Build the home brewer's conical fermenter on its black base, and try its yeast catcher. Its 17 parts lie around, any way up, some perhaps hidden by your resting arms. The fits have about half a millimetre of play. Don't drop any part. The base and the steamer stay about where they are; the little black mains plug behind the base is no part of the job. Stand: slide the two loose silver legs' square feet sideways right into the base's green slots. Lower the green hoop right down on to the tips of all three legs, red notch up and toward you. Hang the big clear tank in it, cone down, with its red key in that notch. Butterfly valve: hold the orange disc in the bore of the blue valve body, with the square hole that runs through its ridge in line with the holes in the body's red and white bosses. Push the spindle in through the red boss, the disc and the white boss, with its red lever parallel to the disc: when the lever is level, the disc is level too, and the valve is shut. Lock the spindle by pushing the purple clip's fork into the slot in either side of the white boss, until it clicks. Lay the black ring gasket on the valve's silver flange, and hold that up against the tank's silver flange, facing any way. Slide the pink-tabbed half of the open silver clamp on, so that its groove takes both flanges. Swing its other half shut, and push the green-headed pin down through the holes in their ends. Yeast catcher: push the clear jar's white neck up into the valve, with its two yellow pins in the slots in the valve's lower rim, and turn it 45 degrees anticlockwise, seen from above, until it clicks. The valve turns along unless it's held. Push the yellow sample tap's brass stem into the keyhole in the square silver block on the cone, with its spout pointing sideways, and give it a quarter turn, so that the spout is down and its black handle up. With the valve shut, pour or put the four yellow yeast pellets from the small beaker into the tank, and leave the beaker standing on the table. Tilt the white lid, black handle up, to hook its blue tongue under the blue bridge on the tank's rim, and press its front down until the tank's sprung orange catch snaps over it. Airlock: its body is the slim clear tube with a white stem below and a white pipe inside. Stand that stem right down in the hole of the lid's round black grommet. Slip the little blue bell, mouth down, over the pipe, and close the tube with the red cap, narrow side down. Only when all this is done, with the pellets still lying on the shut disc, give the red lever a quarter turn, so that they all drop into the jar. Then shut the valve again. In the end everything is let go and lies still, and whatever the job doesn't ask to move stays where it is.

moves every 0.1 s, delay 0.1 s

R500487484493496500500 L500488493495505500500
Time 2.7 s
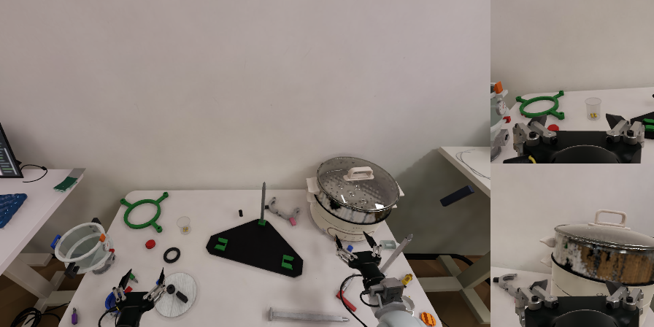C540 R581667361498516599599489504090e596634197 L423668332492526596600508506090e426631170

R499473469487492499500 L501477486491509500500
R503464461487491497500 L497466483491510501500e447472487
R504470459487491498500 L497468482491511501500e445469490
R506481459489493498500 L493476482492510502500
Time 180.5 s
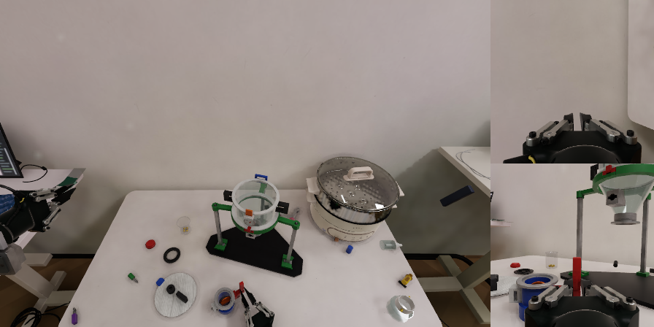C540 R491694328451499587587499549012e593642228 L392598349503534594500594466011e374618201

L496500500e496495499
Le497495499
hold
hold
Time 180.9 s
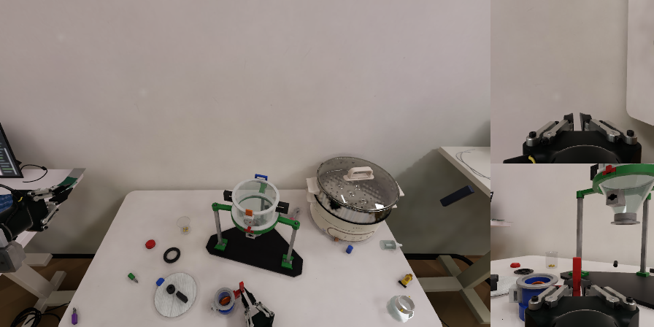C540 R491694328451499587587499549012e594642228 L391599349502534594499594466011e374617201

hold
R499500502493500496490
R498501503486500492490
R497499502484499490490
R498499502484499490490
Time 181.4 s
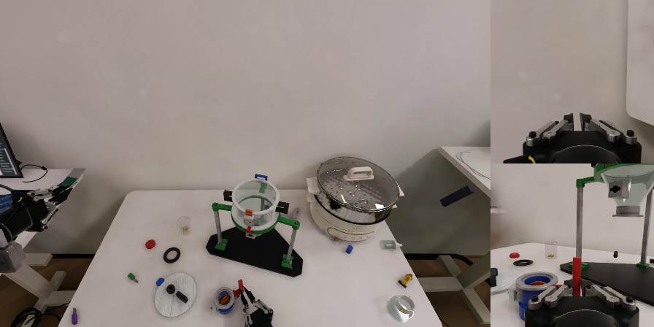C540 R491694329452521585587499549012e598639229 L391598349502534594499594466011e374617201

R499499502484500491490
R499499502484500491490
R498500502484499490490
R498500502483499490490
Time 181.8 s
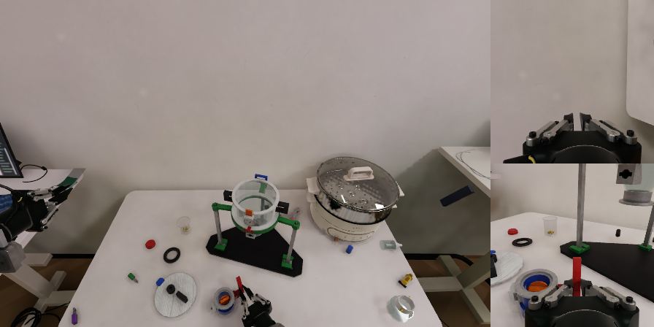C540 R490695329456544579587500549012e600637232 L391598349502534594499594466011e374617201

R498500503483500491490e492504512
R497500503484500491490e487507515
R497501503484500491490
R496501503484500490490
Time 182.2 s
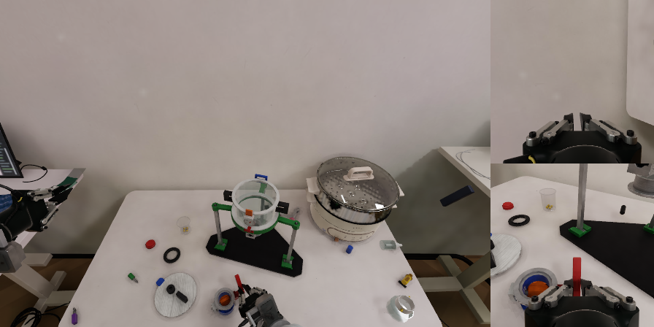C540 R490696330464567565587500549012e597637240 L391598349502534594499594466011e374617201

R496501503484500490490
R495502503484499491490e494477572
R496501505484498490490e497462585
R501501508485498488490
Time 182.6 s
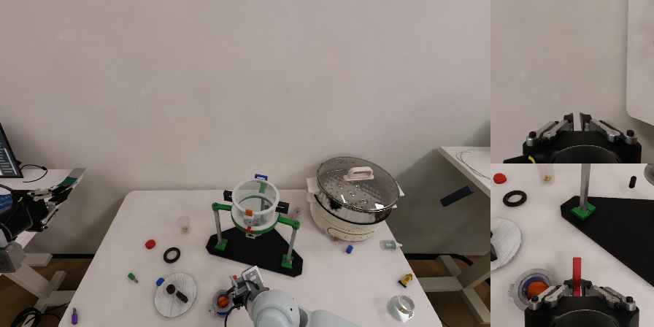C540 R488698329473585545588503548012e592633259 L391598349502534594499594466011e374617201

R501501510486498488490
R500501510486498489490e480453566
R501501509486498489490e475448562
R501501509486499488490
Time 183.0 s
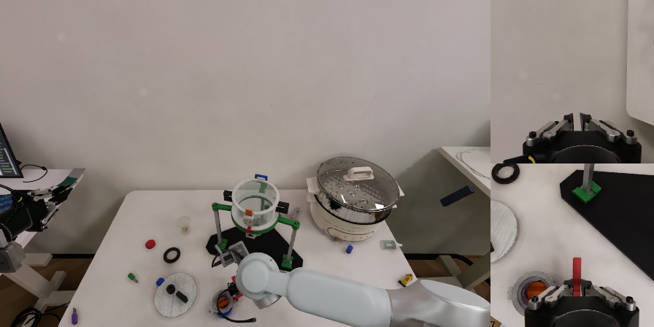C540 R488699329485596522587503548012e586618284 L391598349502534594499594466011e374617201

R501500509493499492490
R501499509500499497490e491483515
Re499492505
hold
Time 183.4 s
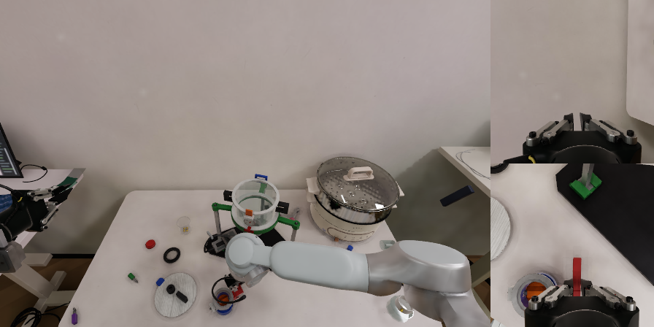C540 R489699331491598516587501548012e581608294 L391598349502534594499594466011e374617201

hold
R500500500500499499514
R500500500500499499512
R500500500500500500510
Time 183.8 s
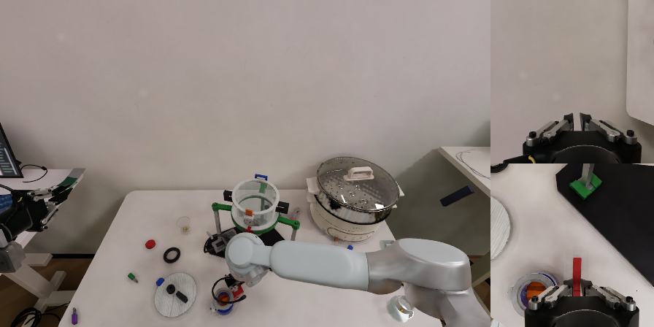C540 R489699331491598516587500549020e581607295 L391598349502534594499594466011e374617201

hold
hold
hold
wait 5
R500500500500500500476
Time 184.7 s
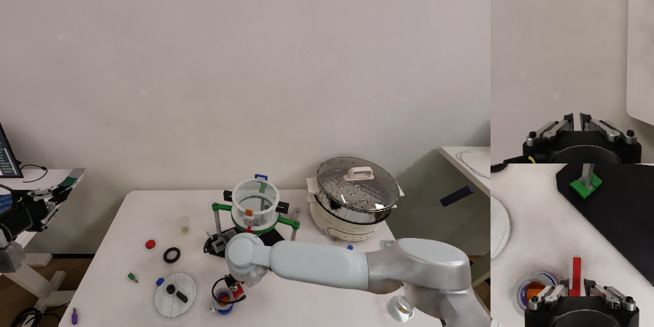C540 R489699331491598516587500549023e581607295 L391598349502534594499594466011e374617201

R500500500500500500476
R500500500500500500485
R500500500500500500488
R500500500500500500488
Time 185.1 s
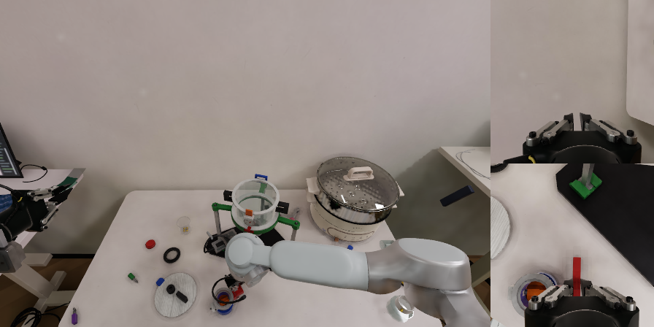C540 R489699331491598516587500549012e581606295 L391598349502534594499594466011e374617201

R500500500500500500488
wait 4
R499500499
R497500498
R497500498e497489507
R498500499e497489507
hold
hold
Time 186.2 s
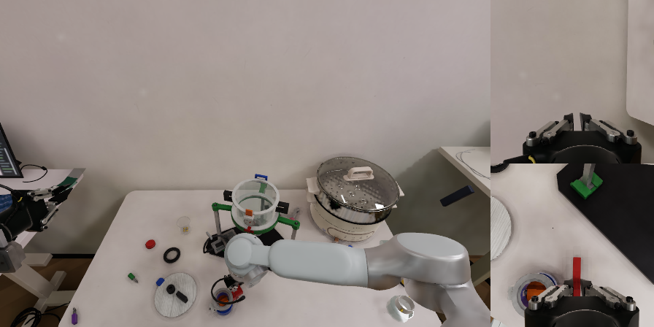C540 R488699331491598516587500549012e580604296 L391598349502534594499594466011e374617201

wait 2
R499500499500500500514
R500500499500500500512
R500500500500500500510
hold
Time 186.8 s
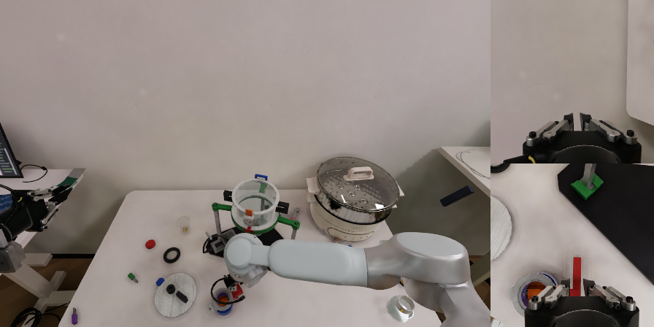C540 R488699331491598516587500549022e580604296 L391598349502534594499594466011e374617201

hold
hold
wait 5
R501493499 L501503497501501493521
R501486498 L502506494503503485521
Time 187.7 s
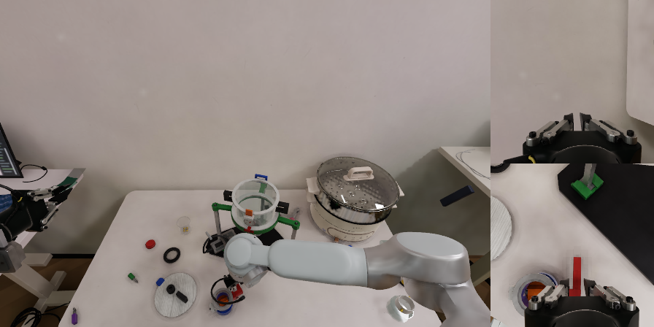C540 R488698330491598516587500549022e580602297 L392599349504533594502594466016e376619200

R501482499e502475510 L498509493503503481515
R502481499e502469512 L496509493503502481500
R505480501 L496510493503500482500
R504480500 L496512493502499482500
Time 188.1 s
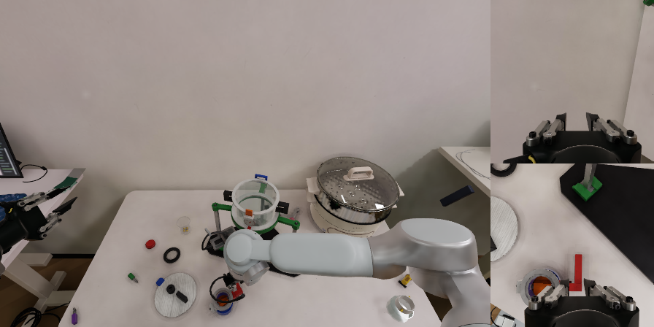C540 R488691329491598516587500549022e581595300 L392602346516527595526592470031e385627196

R502489500e500476508 L495515493502499481500
R501495501e496475509 L493516493502498481500
R503498503 L492519492500496481500
R500498501 L492518492500495482500
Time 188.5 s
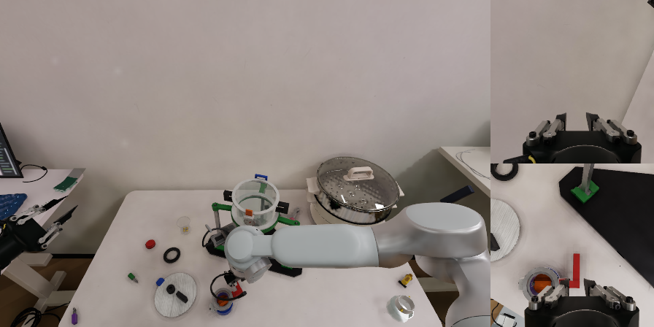C540 R489689329491598516588500548022e581588302 L390608343520520596551582473031e395633192

Re495484506 L491519492499494482500
Re493480507 L491521492498493482500
R502499502 L490523492498492482500
L490524492498492483500
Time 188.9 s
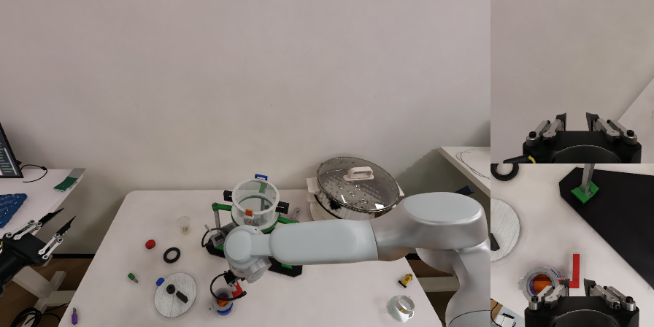C540 R489689329491598516587500549022e580584304 L387615340515517597572565477031e405637189

L490526492497492483500e520503489
Re493481506 L490526491496491484500e516500488
Re492477507 L490529490494490485500
R501498503 L491529490494490485500
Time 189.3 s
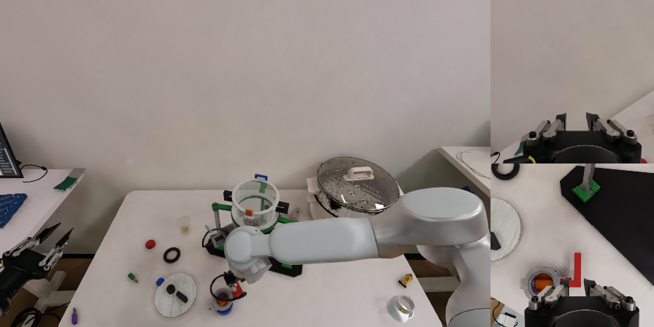C540 R489689329491598516587500549022e579581305 L382626336506521598588546485031e414638185

L491528490494489485500
L490530490494489486500e508495488
Re493485504 L491530489493489487500e502492485
Re493483505 L491535487491489488500
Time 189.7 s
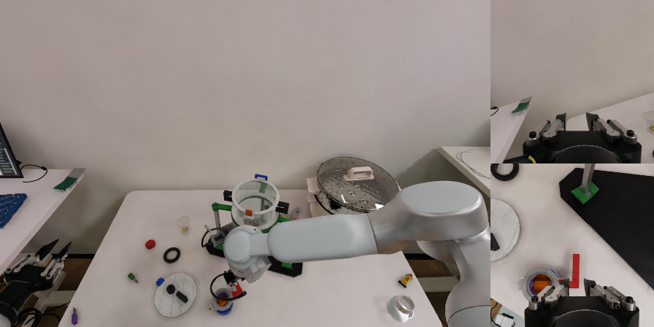C540 R489689328490598515587501548022e578578305 L376638332495530595596526497031e419639182

R502499503 L492533487491489488500
L492533488491489488500e501496493
L496517494495493494500e490491490
Re495489503 L497521492494494495500
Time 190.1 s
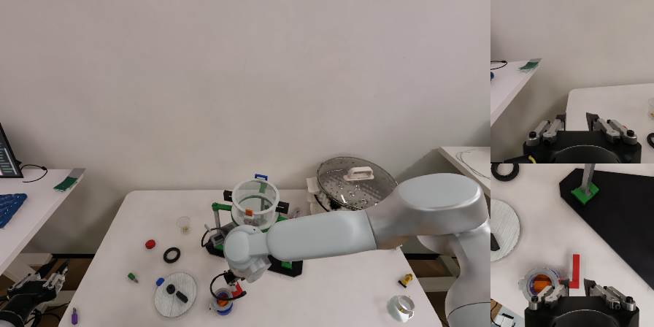C540 R489689329491598516587500549022e576575306 L373649328486542590599513509031e421637180

Re494488503 L495528488491491492500
L497521492494493493500e493494495
L497519493494494494500e487492494
L494530486490492494500
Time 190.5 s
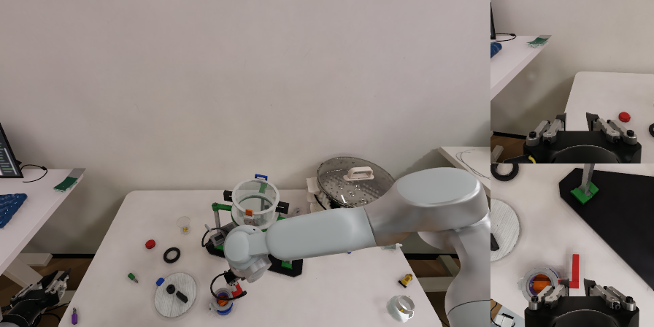C540 R489689329491598516587500549022e575573307 L370658324481552583598505519031e417635178

L497524489493494495500
Re495491502 L498524489492494495500e459472487
Re495491502 L495530485490491493500e447465490
L497527486490495497500
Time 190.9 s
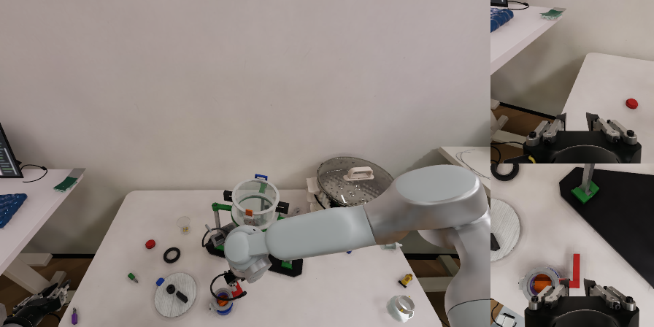C540 R489689329491598516587500549022e575571307 L368668319477563574595499531031e406628175

L498528486490495496500
L497530485490492494500e468481505
L496525487491494496500
L498527486490495496500
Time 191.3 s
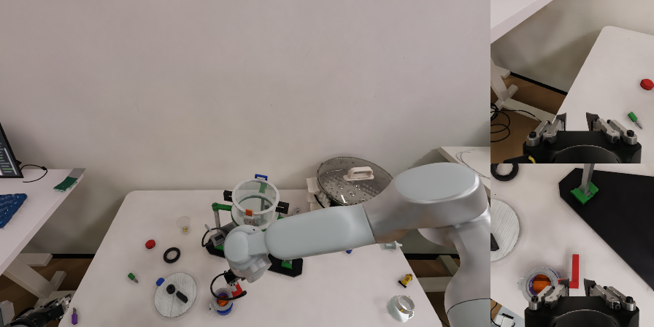C540 R489689329491598516587500549022e574571307 L366680312475575561591497541031e392619177

L497528486490494495500e479490510
L497525488491495497500e480490510
Re496494501 L498515493495497499500
Re496494501 L499512495496497498500
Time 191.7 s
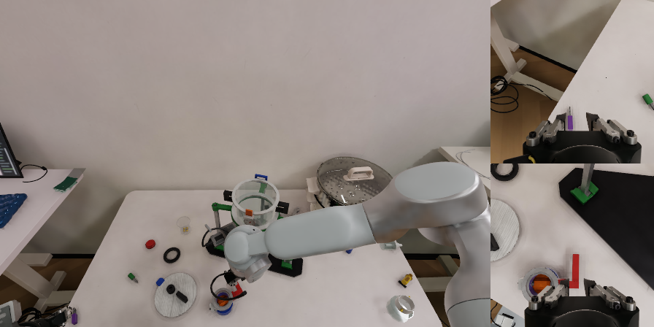C540 R489689329491598516587501549022e574570307 L365688308475582551589499546031e386616180

L499513494496497497500e484490507
L499513495496497498500e479484508
L498511493496498499500
L500510494497498499500
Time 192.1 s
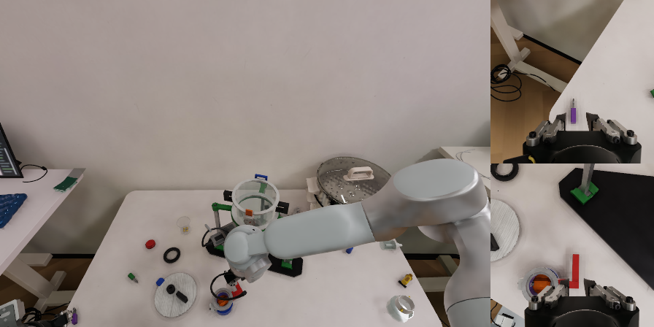C540 R489689329491598516587500549022e573569308 L365693306475585546587498550031e381613182

L499508495497498499500e484486508
L500508497497498499500e478480510
L497507496497499500500
L500509494497499499500
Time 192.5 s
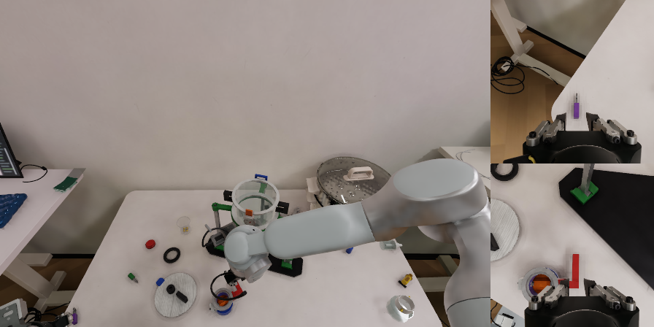C540 R489689329491598516587500549022e573569308 L364695305475587542585499552031e375608185

L500506497e484483508
L500502500e484483508
L499501498
L501502497
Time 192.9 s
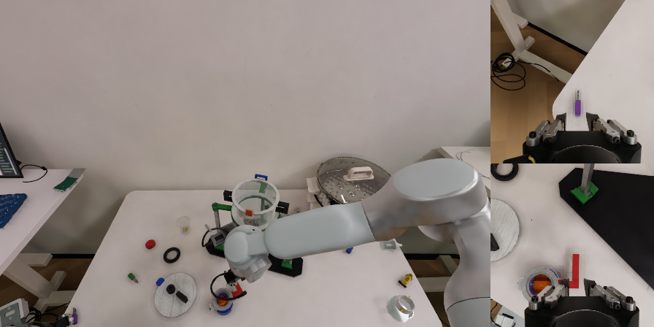C540 R489689329491598516587500549022e573569308 L364696304475588541585500553031e372605187

hold
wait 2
L499508504500502499500
L499514508500504499500
L496514509501504500500e482484518
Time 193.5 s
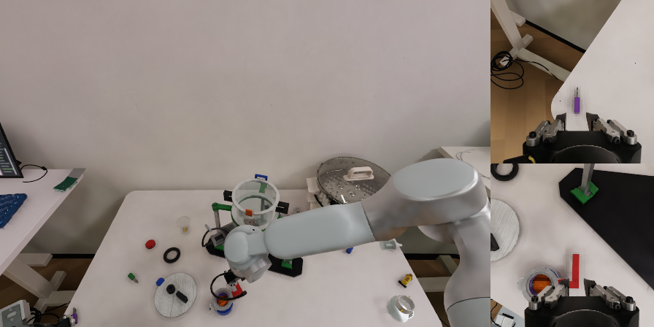C540 R489689329491598516587500549022e573569308 L364699305477588541586499550031e370604189

L497511508e480480519
L497510503
L499509502
L498506505500501500500
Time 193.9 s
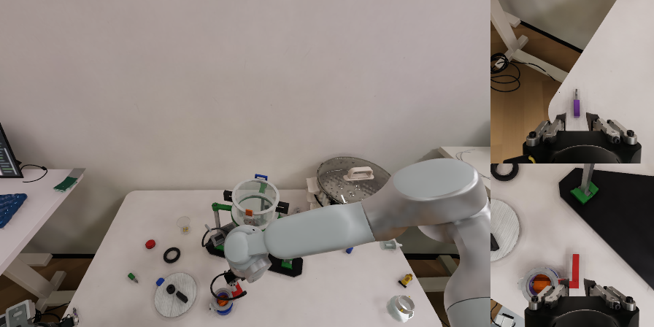C540 R489689329491598516587500549022e573569308 L364704307478588542587498549031e366600194

L497505506e491492512
L497505506e491491513
L498505504
L500503502
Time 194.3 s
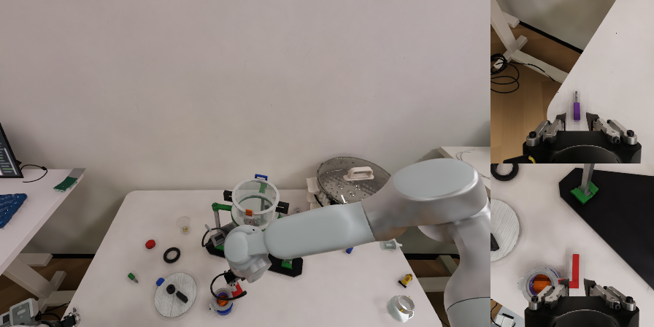C540 R489689329491598516587500549022e573569308 L363706308478588542588499548031e364599197

L499500502
L499499503
L499499503
L500499502
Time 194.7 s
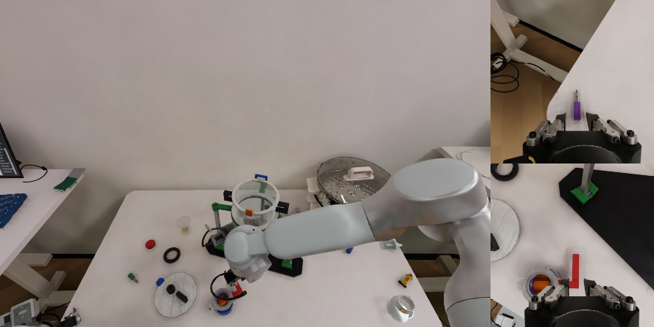C540 R489689329491598516587500549022e573569308 L363706309478588542587499548031e364599198

hold
hold
L500499501500500500469
L500499501500500500469
L500500501500500500479
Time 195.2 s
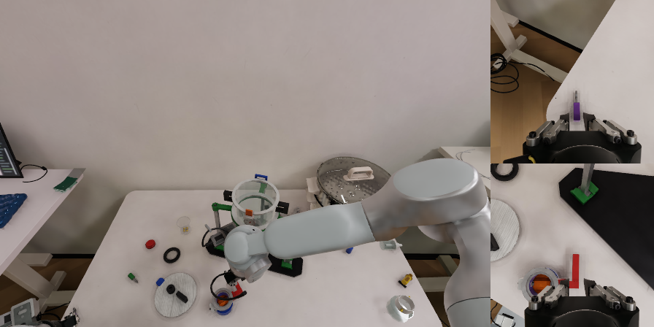C540 R489689329491598516587500549022e573569308 L363706309478588542588499548009e364599198

L500500500500500500491
L500500500500500500491
L500500499500500500491
hold
hold
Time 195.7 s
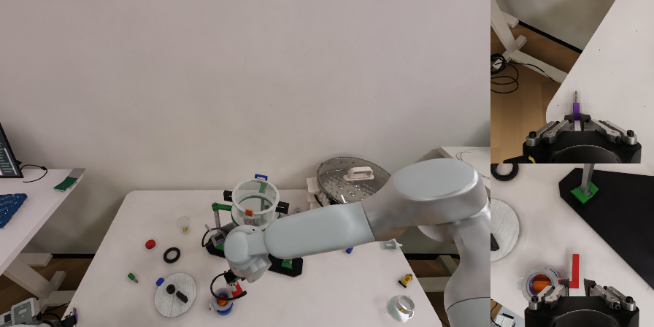C540 R489689329491598516587500549022e573569308 L363706309478588542588499548009e364599198

hold
hold
R499500498500495501540 L500485500
R498500497501491502540 L500470501
R500500498501493501540 L500472502
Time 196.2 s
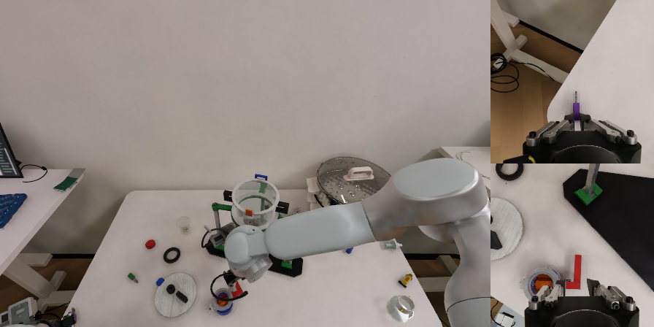C540 R488689329488598516584501554052e574569307 L363701309478588542587498549009e363596196

R501500498500493501533 L510475502505503498491e498481489
R500499498501491502522 L519474500509505496491e503481479
R502499498501494502512 L517480499507504497491
R501500497500493502500e500487500 L520483499508505496491
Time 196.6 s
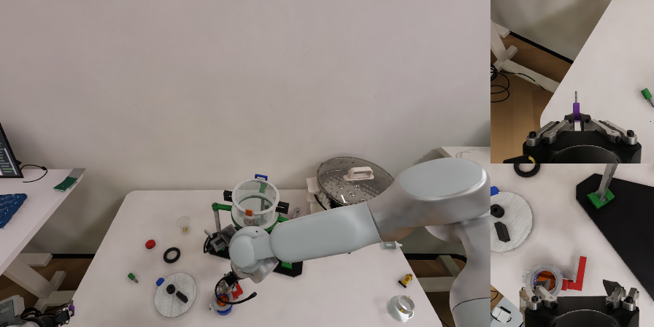C540 R487688328484597516578502562085e575567307 L368691310484585551589491544009e364590190

R500500497501491502500e498484500 L527480504512507495491
R502499500502493501500 L521486500509505495491
R500499497501492502500 L522488502509506496491
R499500497501490502500 L527484506513509496491
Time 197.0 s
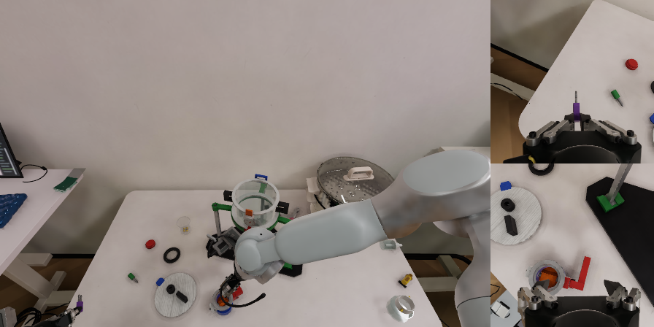C540 R486688327479597515570504571085e575563307 L377684312494576564592479533009e367589183

R502500498501494501500e496486501 L522490502509507496491
R501500498501494501500e494484501 L520493503508507496491
R500499498501490502500 L527490509511510496491
R500499498501493501500 L519496503507507498491
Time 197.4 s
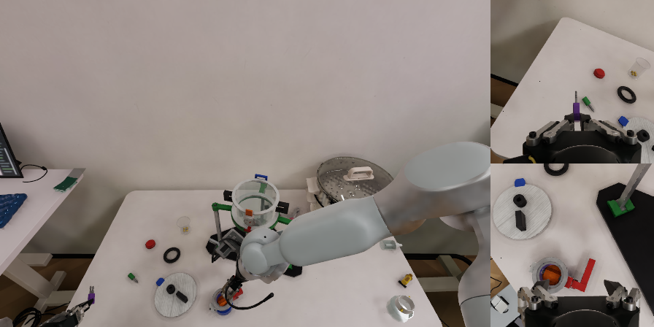C540 R485688326474596514561505579085e575560307 L388679315508565576594469516009e369588179

R502500499501493501500 L519498504507508498491
R499500497501490502500e497488500 L528495509510512497491
R501500497501489503500e496486500 L532497510511514497491
R501499499502488502500 L532497510512515497491e499514508
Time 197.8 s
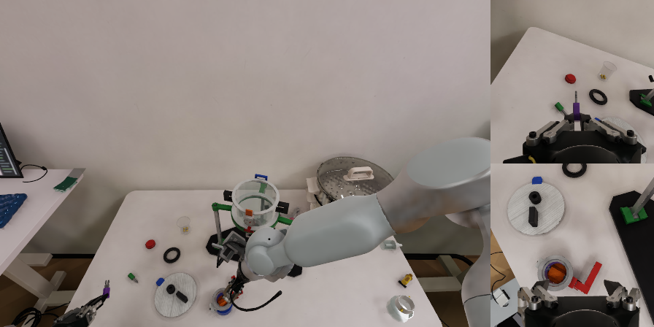C540 R485688325469594511550506586085e575557306 L399676318523554581594465496009e369590181

R500500498502489502500 L531498509511515498491e499517510
R499500498502489503500 L529499509511515498491
R499500498501489503500 L530498509511516499491
R501500500501489502500 L529500508510516500491
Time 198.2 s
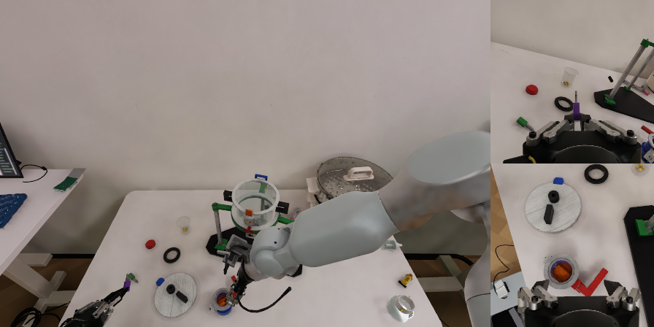C540 R484688323464593507534506594085e575555306 L413675321544539581588465469009e368595186

R500499500502489503500 L529499507510516500491
R499499499502489503500 L528499506510516500491
R500500498502489503500 L527499505509516501491
R500500500502489503500 L526499505509516501491
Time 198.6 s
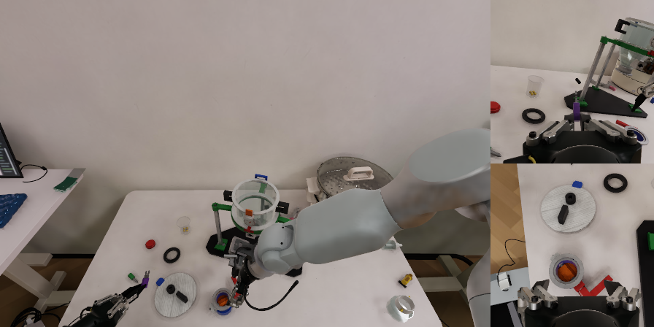C540 R483687322458591503518505598085e575554306 L426674322562528573578471444009e367602194

R500500499501489502500 L526498504509517502491
R500500500502489502500e505505499 L525499504509517502491
R498500499502489503500e506507499 L524498503509517503491
R497500497501490504500 L523499503509516503491
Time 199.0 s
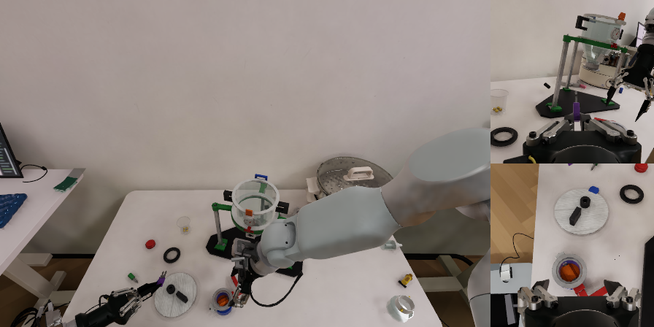C540 R482687321455589498501503600085e575554306 L437673322579522558562482423009e367608203

R499501498501490503500 L522499502508517503491
R500502498501489502500 L522500501508517503491
R499501498501489502500 L520500502508517504491
R498501498502489503500e503508500 L520501500508517504491
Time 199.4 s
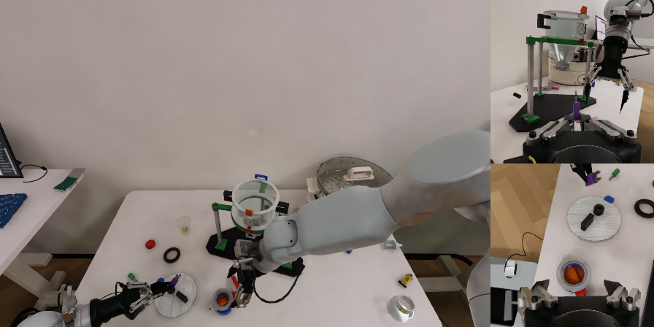C540 R481687320452587492485501599085e575555306 L446673321590520539541494409009e368615214

R499501499501493502500e506509499 L518501501508517505491
L518501501508516506491
L517501501508516506491
L517501499507517506491
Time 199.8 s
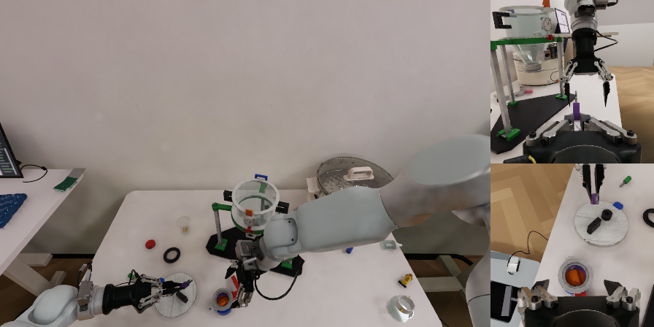C540 R481687320451586489478500598085e576556306 L454673320595525518517507402009e371619224

L515502500507517506491
L514501500507517507491
L512502500507516508491
Re505505499 L512502501507516508491e500494535
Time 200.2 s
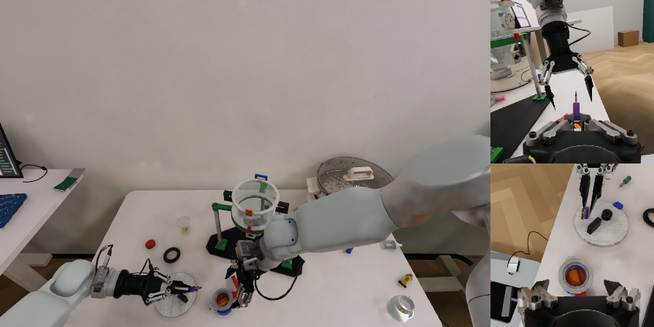C540 R481687320451586489479500598085e576557306 L459675318594534497491517402009e373621236

Re506505499 L510503500506517508491e499491537
L508505499506517510491
L507505501506516510491
L508503501506516509491
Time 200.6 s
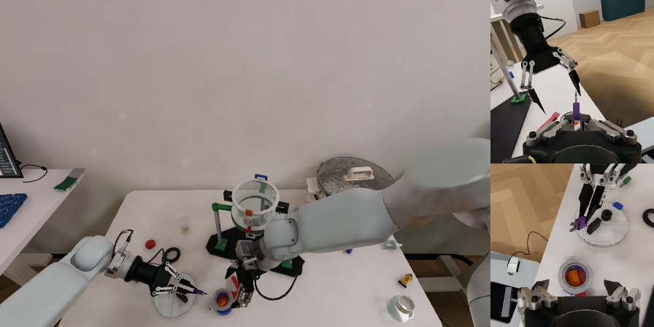C540 R481687320451586489479500598085e577558306 L463677317586547479466522409009e374619249

L505504503506516510491e502485535
L503506504506515511491e500480537
L498509504505515512491
L497510504505515512491
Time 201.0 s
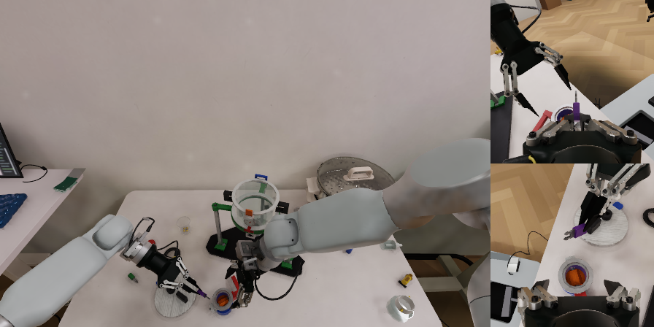C540 R481687320451586489479500598085e577558306 L463680317571561466443521420009e377615262

L497512507505515512491
L494514508505514513491e507477536
L490519510505514514491
L488521511505514514491
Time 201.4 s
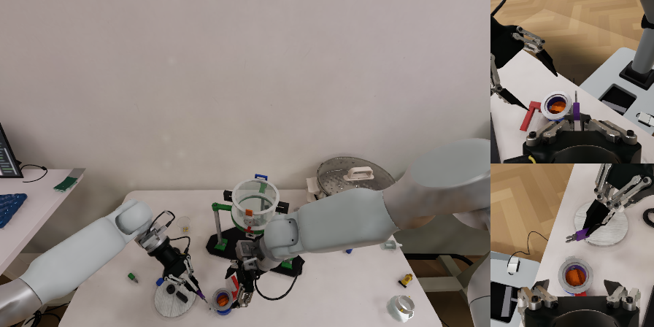C540 R481687320451586489479500598085e578558306 L461687319551575458425515435009e381610274

Re504504499 L489524513505514513491
Re505504499 L489523514504512512491
L493517511502508509491e515487523
L501511509502504506491
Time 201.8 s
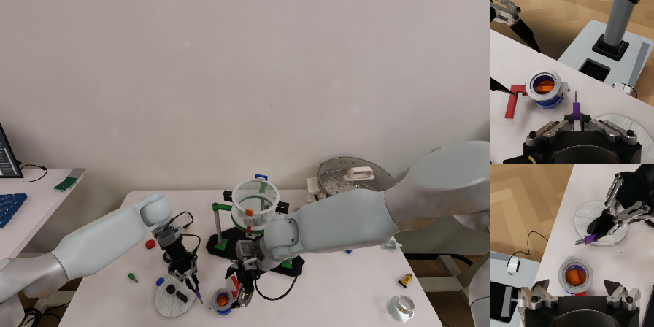C540 R481687320451586489479500598085e578559305 L458695324531584455414505449009e388606285

L507508509502503504491
L511506507501502502491e513490517
L509505507500502501491e511486517
L503504507501502503491
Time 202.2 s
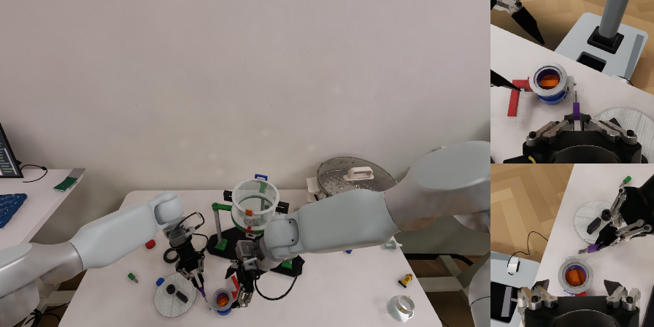C540 R481687320451586489479500598085e578559305 L461698326527585456412503452009e393603290

L505504505
L506504504
L505504505500501501491e509485514
L505504505e510481516
